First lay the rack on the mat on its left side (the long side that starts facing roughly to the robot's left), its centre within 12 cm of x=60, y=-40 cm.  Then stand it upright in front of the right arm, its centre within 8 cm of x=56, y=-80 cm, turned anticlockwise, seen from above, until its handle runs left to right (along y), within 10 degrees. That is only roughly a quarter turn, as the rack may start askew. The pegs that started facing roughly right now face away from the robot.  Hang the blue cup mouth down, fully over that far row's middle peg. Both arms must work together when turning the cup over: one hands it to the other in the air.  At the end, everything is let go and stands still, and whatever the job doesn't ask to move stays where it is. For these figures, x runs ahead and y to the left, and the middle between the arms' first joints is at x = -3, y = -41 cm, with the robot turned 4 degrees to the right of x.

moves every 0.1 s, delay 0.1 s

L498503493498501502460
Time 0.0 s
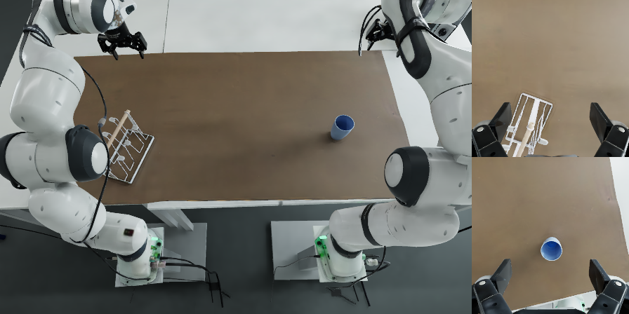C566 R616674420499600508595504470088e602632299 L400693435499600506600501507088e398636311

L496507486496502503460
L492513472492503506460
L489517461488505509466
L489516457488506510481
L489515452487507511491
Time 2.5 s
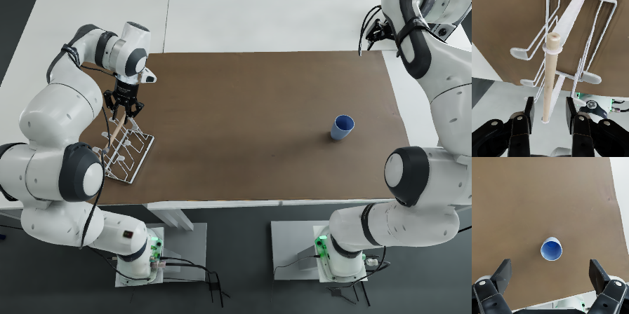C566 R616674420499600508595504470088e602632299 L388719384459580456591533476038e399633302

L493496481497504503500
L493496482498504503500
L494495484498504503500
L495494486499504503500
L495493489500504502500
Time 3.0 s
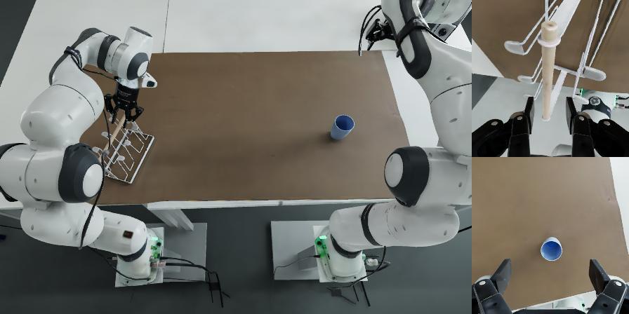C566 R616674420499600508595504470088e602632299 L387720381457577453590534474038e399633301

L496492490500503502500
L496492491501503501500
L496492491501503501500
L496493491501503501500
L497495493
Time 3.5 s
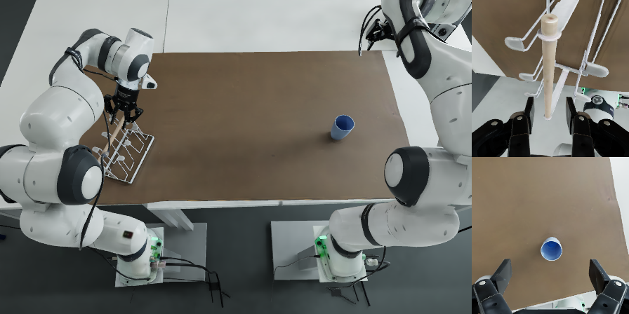C566 R616674420499600508595504470088e602632299 L386719380455577454589535473038e399633299

L499497496
hold
L500502502
L500503503
L500502503
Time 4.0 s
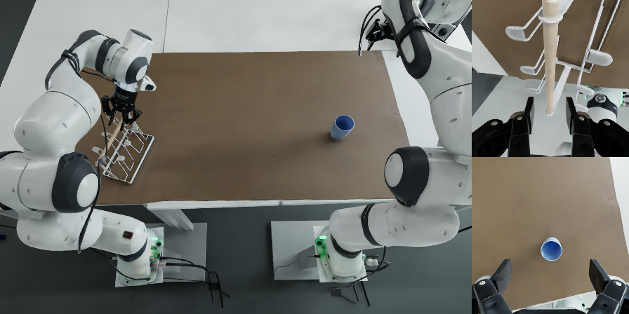C566 R616674420499600508595504470088e602632299 L386718378455577455589536472038e399632296

L500502504
L501502504
L501502504
L501502504
L501502504
L501502504
L501501504
L501501504
L500500503
L500499503
hold
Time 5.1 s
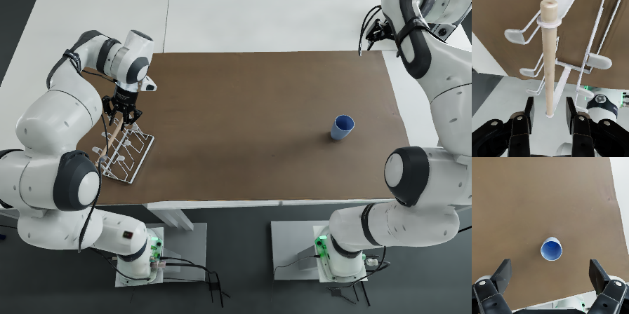C566 R616674420499600508595504470088e602632299 L386718379455577455589536471038e399633297

hold
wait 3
L496506495
L492511492
L488518488
L485522485
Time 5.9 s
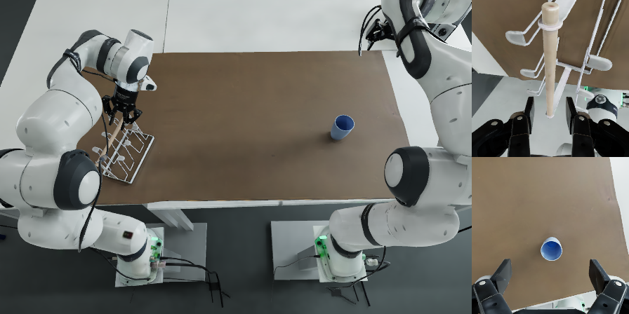C566 R616674420499600508595504470088e602632299 L385719379455577455589536471038e399633298

L485522484
L487519484
L489514485
L491511486
L492508487
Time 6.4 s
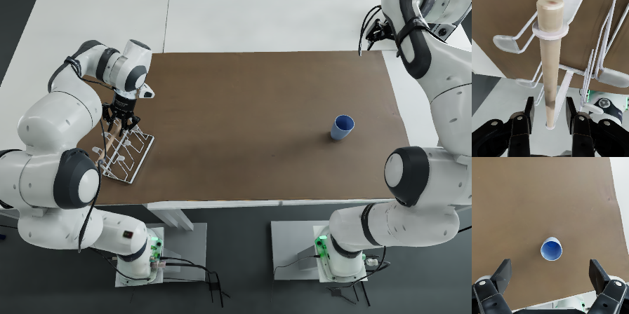C566 R616674420499600508595504470088e602632299 L382726376454576453589535471038e398633298

L492507487
L492506487502500499500
L492506486
L493504487
L495502489
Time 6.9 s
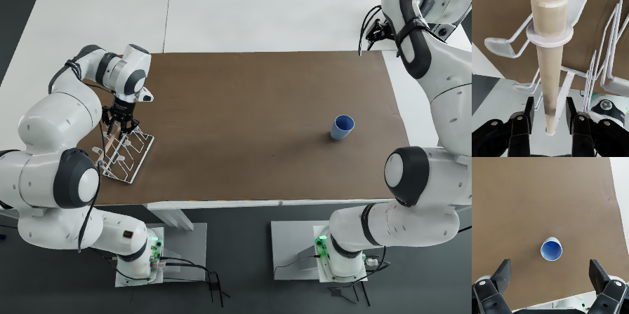C566 R616674420499600508595504470088e602632299 L380729375455575452589535471038e398633298

L496500490
L497499491
L497499491
L497499491
L497498491
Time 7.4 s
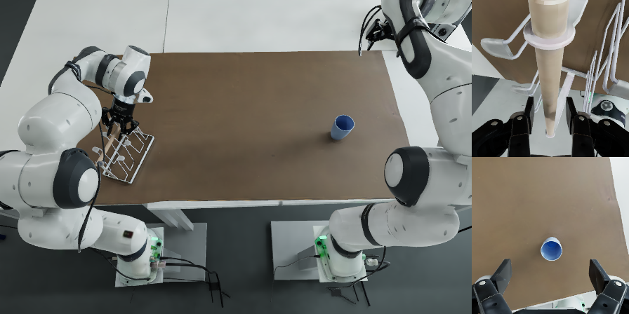C566 R616674420499600508595504470088e602632299 L380730374455576453589535471038e398632296

L497497493
L498498495
L500499498
hold
L501501502
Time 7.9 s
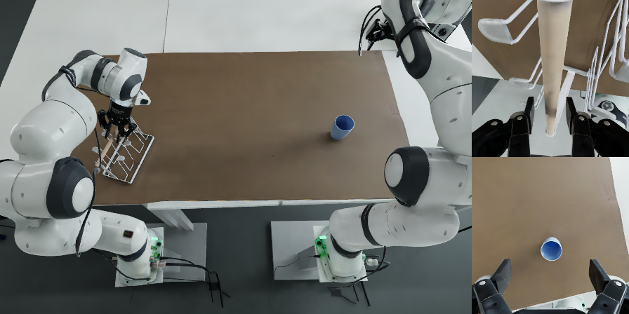C566 R616674420499600508595504470088e602632299 L379729371455577455589535472038e397632292

L501501503
L501501503
L501501503
L501501503
L501501503
L501501503
L501501503
L501501503
L501500503
L501500503
L501499502
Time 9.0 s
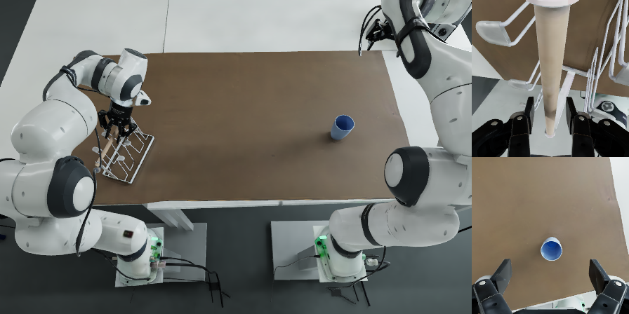C566 R616674420499600508595504470088e602632299 L379729372455577455589535471038e397632293

hold
hold
hold
L500499498
L500499498
R497501500500499499460 L500499498500500500462
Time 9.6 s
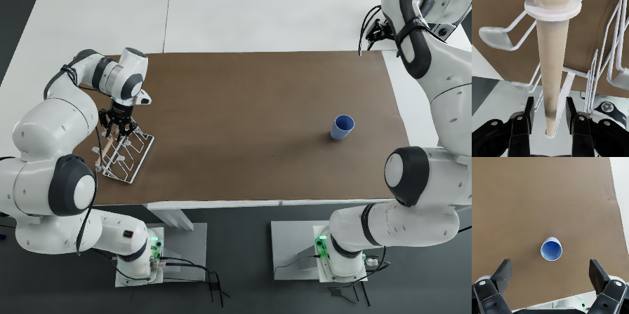C566 R616674420499600508595504470088e602632299 L379729372455577455589535471038e397632294

R495501499500499499460 L500499498500500500462
R488503498501498497460 L500499498500500500462
R483504496501497496469 L500499498500500500477
R478505495502496494484 L500498498500499500486
R476505492502496493493 L500498498500499500486
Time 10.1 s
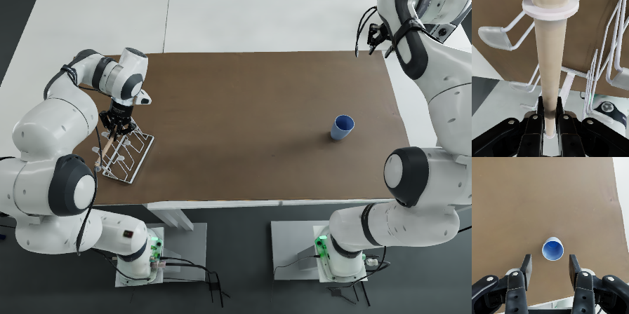C566 R612675421500600508596502473039e602632298 L379729373455577455589535471014e397632294

R475504489503496492500 L501488499500498498486
R476504487503496492500 L503478500501497495490
R477503486504496493500 L513468505502494489490
R478503486504496493500 L523461510504492484490
R485502488503497495500 L522466509504493484490
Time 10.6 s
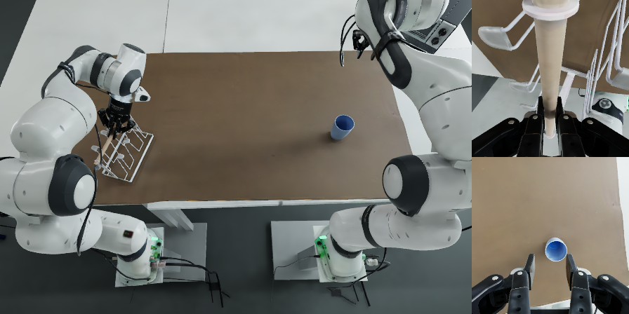C566 R602677419507599510598495480039e600631295 L381724374460579453592532475014e397632294

R486502488503498495500 L528469512505492482490
R487503490503498494500 L534474514505492481490
R487503491503498494500 L535479514504492481490
R485503490503498494500 L537480517504492481490
R484502490503498494500 L540481519504491480490
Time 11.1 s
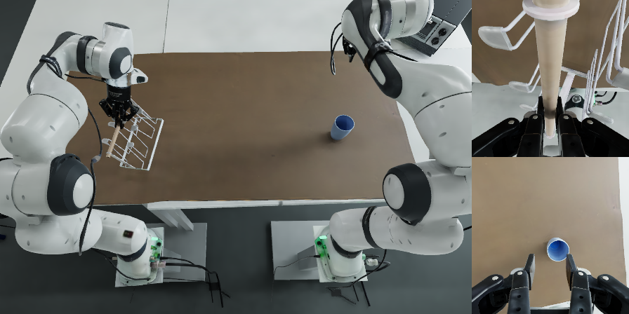C566 R597678418511599512598491484039e599631292 L392716379479587456598516486014e396632294

R486501490503498495500 L537483520503492481490
R486501490504498495500 L539487523503491481490
R486501490504498494500 L541491526503490481490
R487501490504498494500 L540494526502490482490
R486502489503498494500 L541497529503490482490
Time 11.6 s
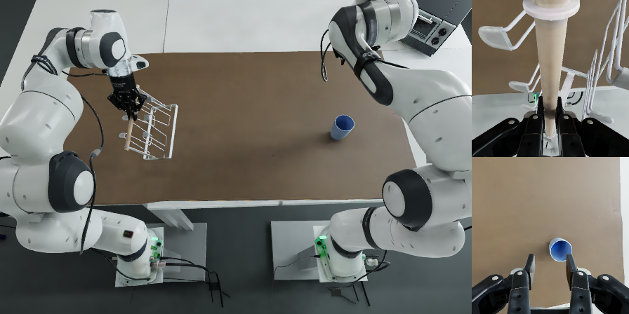C566 R590680416516598514598486488039e599631290 L406711384502591459600496495014e396632295

R485502489503497495500 L543499532504489482490
R487502490504498495500 L542500533505489482490
R486501491504498495500 L544500533505488482490
R486501490504498494500 L545500533505488481490
R487501490504497494500 L542499532505489482490
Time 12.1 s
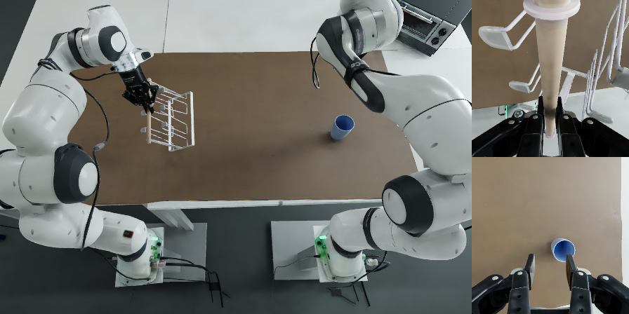C566 R584681415519597516598482492039e598631288 L421712392523590464597477504014e397633300

R486501490504497494500 L542501533505488481490
R486501490504497494500 L543503533505488481490
R488501491504498495500 L541504531505488482490
R487501491504498495500 L541509530505488482490
R487501491504498494500 L542512529505488481490
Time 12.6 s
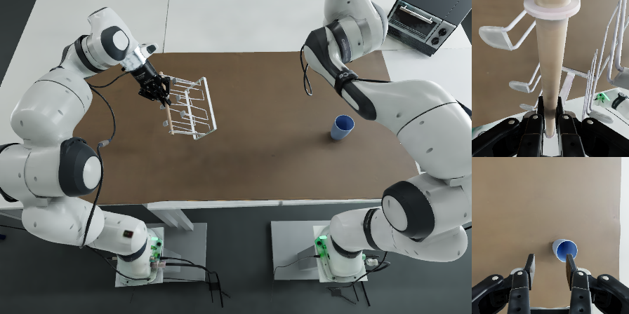C566 R578682413523595518597477496039e597631287 L435714402544585471590458513014e398634304

R488501491504498494500 L541513527505489482490
R487501491504497494500 L542514527506490481490
R486500491504497495500 L542515528506489481490
R488500491504498495500 L540513527506490482490
R487500491504498495500 L539516527506489482490
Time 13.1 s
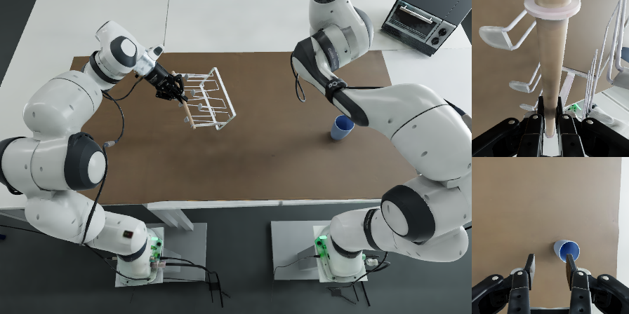C566 R572684412527594521596472500039e596631286 L450721409563575481578440521014e399635308

R487500492504497494500 L539517528506489481490
R488500492504497495500 L535516527506489482490
R487501492504497495500 L533521527506488482490
R487501493504497494500 L531525527506487482490
R488501493504498494500 L527524525506488483490
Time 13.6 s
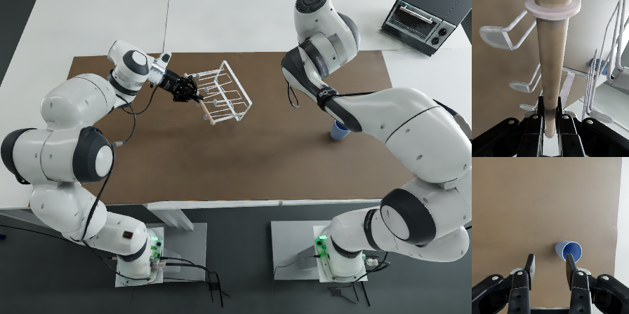C566 R566685410531592523594467504039e595631286 L464728416579561491561425524014e401637314

R487501493504498495500 L526528524506488483490
R486501494504498495500 L525529525506488483490
R488501495504498495500 L523527525506488484490
R487501495504497495500 L523529525505487485490
R487502496504497495500 L521528525505488486490
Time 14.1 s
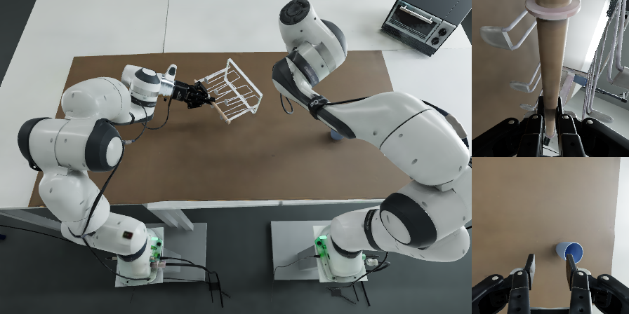C566 R560686408535590526592463507039e594631285 L475740422590544502542413526014e404641323

R487502497504497495500 L518526524505488487490
R491501498504498496500 L511519521504490490490
R491501498503499496500 L506516519503491492490
R492501499503499496500 L503512518503493494490
R492501500503499497500 L502509518503493495490
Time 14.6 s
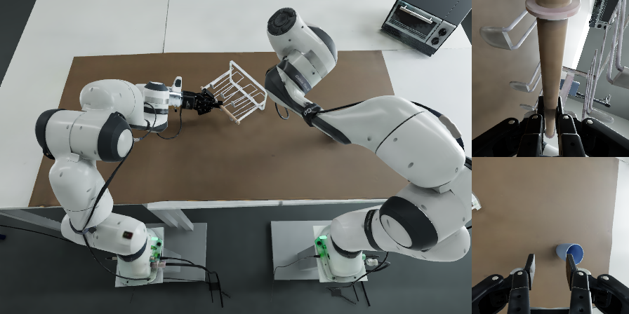C566 R556687407537588529591459509039e594631285 L481750425594534510530408526014e407646331

R493501500503499497500 L502507517503494495490
R494501500502499497500 L502506517503494495490
R495501500502500497500 L501505517503495495490
R495501500502500497500 L499505516503495496490
R494501500503500497500 L498505515502495497490
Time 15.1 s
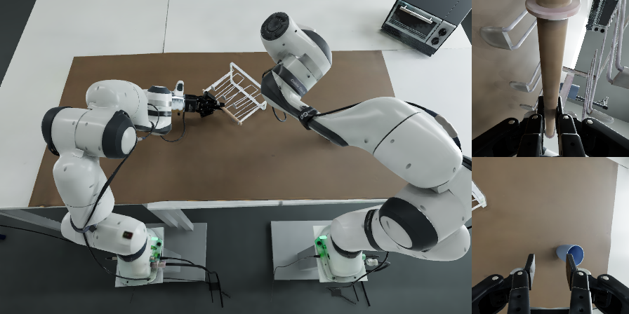C566 R553687406538587531590457511039e593631285 L483754426594531512527407526014e407648334

R495501500502500497500 L497504515502495497490
R496500500502500498500 L496503514502496497490
L496502513502496498490
L496502513502496498490
L496502513502495498490
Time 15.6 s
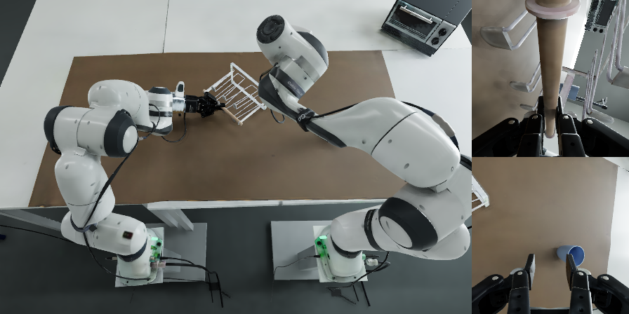C566 R552688406538587531589456512039e593631286 L483754426595530512527407525014e408649335

L496502513502495498490
L496501512501496498490
L496500509
L497499506
L499499503
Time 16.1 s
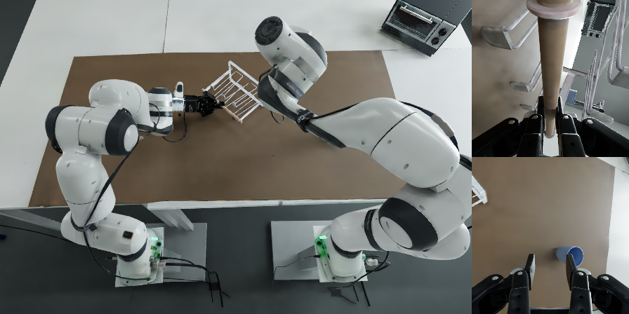C566 R552687406540586532589455510039e593631286 L482755429595528516524406525014e407650336

hold
L501499499
L501499498
hold
hold
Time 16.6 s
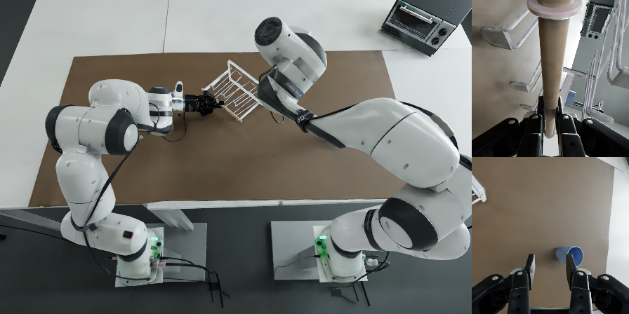C566 R552688406540586532589455510039e593631286 L482755429595528516523406525014e407650336

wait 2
R495502501500499499500 L500499499500500501525
R490504502501499498500 L500499499500500501525
R476509503501497496500 L496498499500500500525
R464513505502495494500 L492498497500500501516
R467512505501496495500 L491499496500500501505
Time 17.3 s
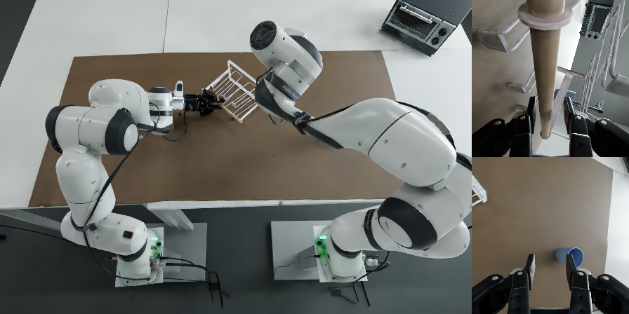C566 R548690406542584535587451512039e592632288 L482754430595528516523406525039e407650336

R462512508501495495500 L480495493
R461511510500495495500 L470491489
R465508510500496495500 L468490486501502501500
R462509509500496495500 L461485479503504503500
R461510509500496495500 L459481472506506505500
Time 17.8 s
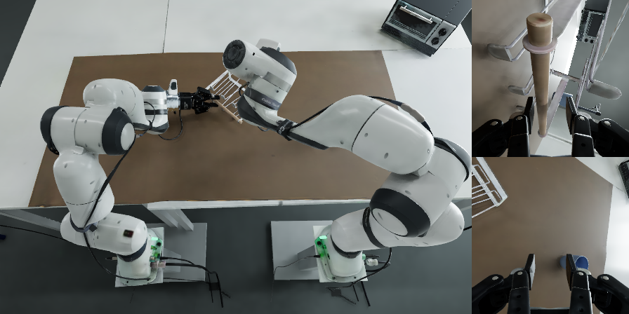C566 R535695407546579540582445516039e588632295 L474751432594527519522405523039e404648334

R462510508500496495500 L459479470507506506500
R461511508500497495500 L460475466509507508500
R460511509500497495500 L460473463511508509500
R460511509500496495500 L462473462512509509500
R459511509500496495500 L462472462513509509500
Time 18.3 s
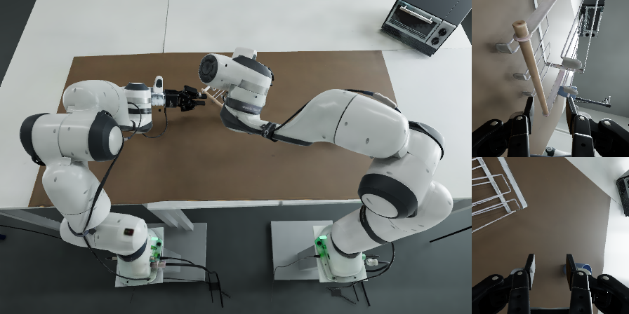C566 R521700409549575545576438520039e582635306 L461742427593532518531405509039e400642325

R459512509500496494500 L461472462513509509500
R460512509500497494500 L462474463513508509500
R459512509500497494500 L461474463513508509500
R459513509499497495500 L461474462513508509500
R460513509499497495500 L462474462512508509500
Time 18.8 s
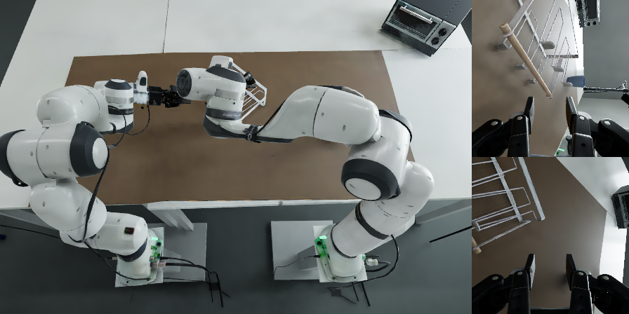C566 R507704411552569551569432523039e573641316 L448731420591538518541409489039e397636311

R460513509499496495500 L462473463513508509500
R459513509500496495500 L462473463513508509500
R460513508500497494500 L463474463513508509500
R462515508500497494500 L463475463513508509500
R464517509499497494500 L463475463513508509500
